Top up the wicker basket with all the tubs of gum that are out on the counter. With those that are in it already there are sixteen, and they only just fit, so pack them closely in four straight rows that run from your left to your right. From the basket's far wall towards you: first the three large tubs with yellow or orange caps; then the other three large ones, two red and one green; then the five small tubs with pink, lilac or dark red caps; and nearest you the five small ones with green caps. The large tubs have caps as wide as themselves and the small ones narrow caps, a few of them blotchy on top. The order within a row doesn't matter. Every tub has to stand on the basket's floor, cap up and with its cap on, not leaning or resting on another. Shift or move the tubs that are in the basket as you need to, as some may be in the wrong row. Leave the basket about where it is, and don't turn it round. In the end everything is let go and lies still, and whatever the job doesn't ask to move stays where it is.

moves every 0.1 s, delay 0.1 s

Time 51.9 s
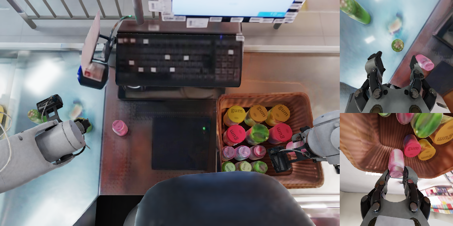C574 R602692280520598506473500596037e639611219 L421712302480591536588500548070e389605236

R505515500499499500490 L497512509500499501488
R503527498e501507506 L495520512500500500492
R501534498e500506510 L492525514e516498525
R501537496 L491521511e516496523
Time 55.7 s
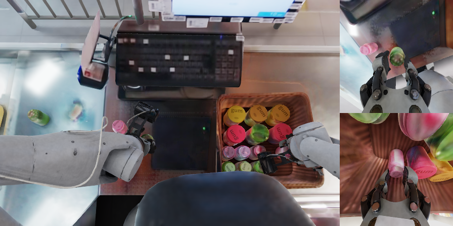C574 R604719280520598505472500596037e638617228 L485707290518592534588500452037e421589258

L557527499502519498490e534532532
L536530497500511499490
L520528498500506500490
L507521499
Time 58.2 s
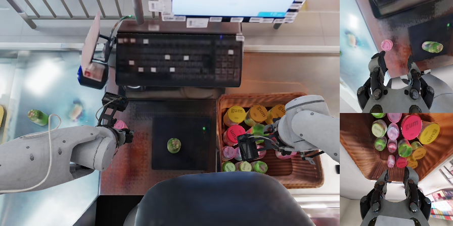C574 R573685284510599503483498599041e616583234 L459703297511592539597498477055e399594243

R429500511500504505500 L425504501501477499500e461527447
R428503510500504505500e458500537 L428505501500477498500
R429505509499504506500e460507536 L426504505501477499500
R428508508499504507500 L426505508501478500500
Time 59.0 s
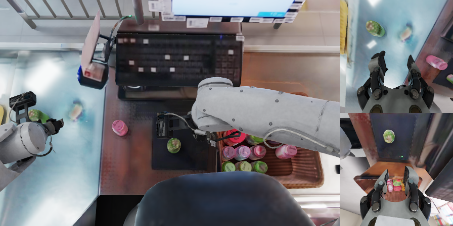C574 R517688294492600503500497600041e580584261 L399708304485591539592499538055e381608217

R428519507499504506500e457531525 L448511515498485501500
R429521505498505507500 L466508510499490501500
R429522505499505507500 L479506507500494501500
R430525506499505507500 L492504502
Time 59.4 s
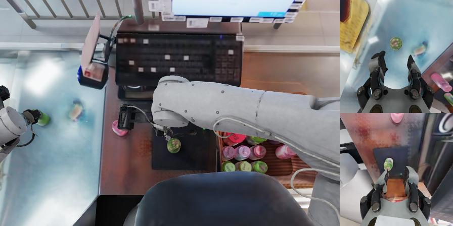C574 R489695299483598504509498600041e563595270 L380712310477591535584501555055e382610222

R431527505499505506500 L498501501
R442527503499504505500e463546507
R452526501499503505500e471545505
R471522499498502504500
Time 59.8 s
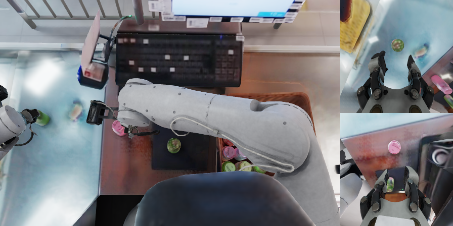C574 R465705303475597506516498599041e547610273 L379712310476591534583501556055e382610223

R485518498
R495509500
R499504500
hold
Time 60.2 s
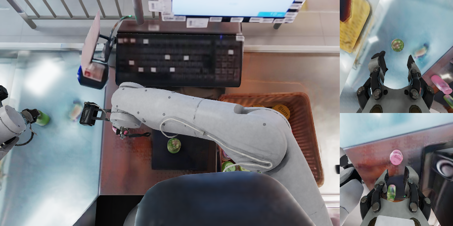C574 R459711303473596505517500599041e542618273 L379712310476591534583501556055e382610223

hold
hold
R496507500500500500516
R493514500500500500516
R489523499500500500511
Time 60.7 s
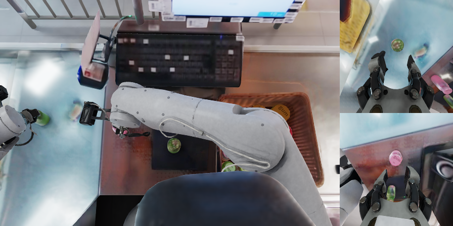C574 R458712303473596505517500598050e541619273 L379712310476591534583501556055e382610223

R486527500
R489522499
R492516499
R496507500
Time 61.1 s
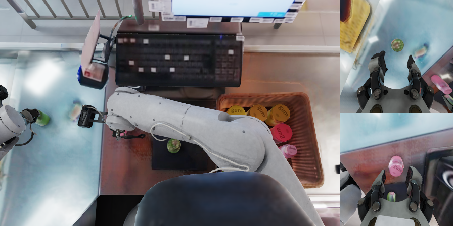C574 R454721304473596505517500598056e536626272 L379712310476591534583501556055e382610223

R498503499
hold
hold
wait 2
R500500500500500500460
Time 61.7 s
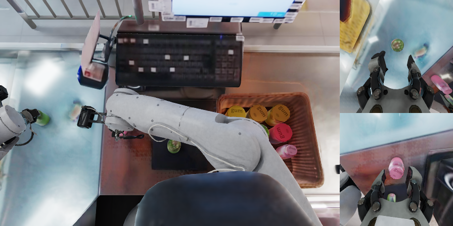C574 R453722304473596505517500598056e535628271 L379712310476591534583501556055e382610223

R500500500500500500460
R500500500500500500471
R500500500500500500479
R500500500500500500479
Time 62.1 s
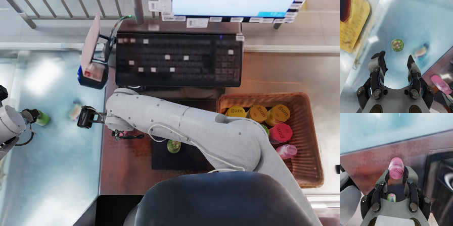C574 R453722304473596505517500598037e535628271 L379712310476591534583501556055e382610223

R500500500500500500479
R507494499
R513489498
R529475497
R541464496
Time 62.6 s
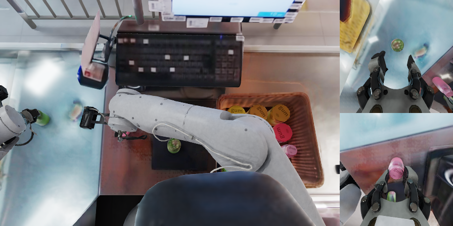C574 R457720302473596505517500599037e540623273 L379712310476591534583501556055e382610223

R551454496500501500490e558458511
R554451495e563460506
R555450493500502501490
R556450494
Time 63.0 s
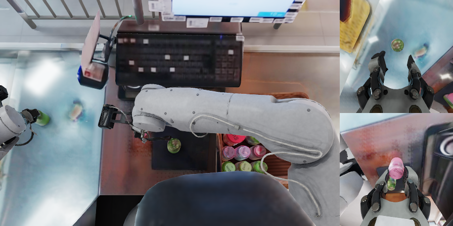C574 R477704299474596505518500598037e561608275 L379712310476591534583501556055e382610223

R555449494
R555449494
R557452493500502501490
R558455493
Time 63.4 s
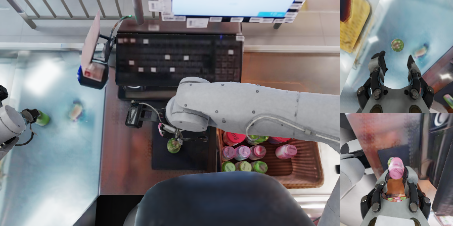C574 R499685295474597505519500598037e584595268 L379712310476591534583501556055e382610223

R561460493
R564464492
R566471492501503501490e566510459
R567476492501503502490e564520456
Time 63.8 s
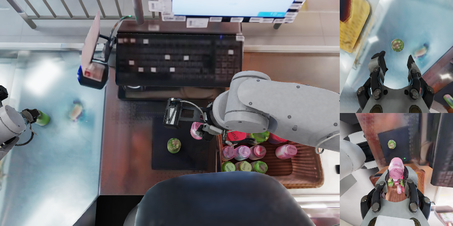C574 R524671291475597505520500598037e608592254 L379712310476591534583501556055e382610223

R568483490
R570488490
R570494490501503502490
R569498490501503502490
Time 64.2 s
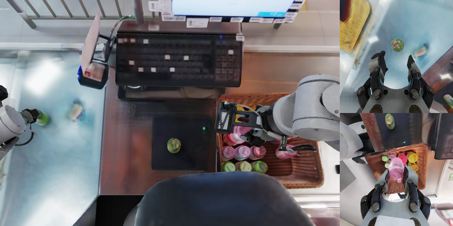C574 R553666286475597505521500598037e630603236 L379712310476591534583501556055e382610223

R566508490500502502490e532559453
R564517491500502503490e522550450
R553532491500502503490
R550543493e503493448
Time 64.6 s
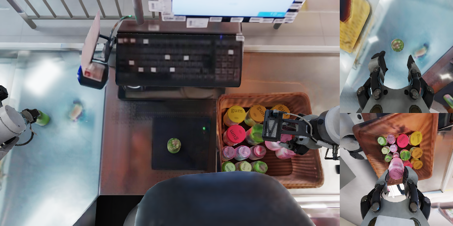C574 R577670282475597505523501597037e641620219 L379712310476591534583501556055e382610223

R541555493e500487457
R539564490e500492464
R528555489e501500475
R516542490e501504486
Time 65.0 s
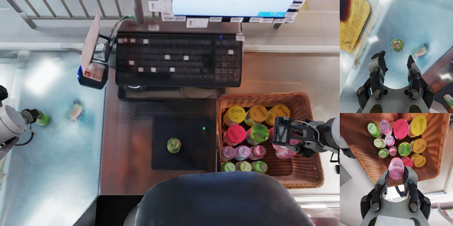C574 R587685282474596507523499597037e641618209 L379712310476591534583501556055e382610223

R504517494
hold
hold
hold
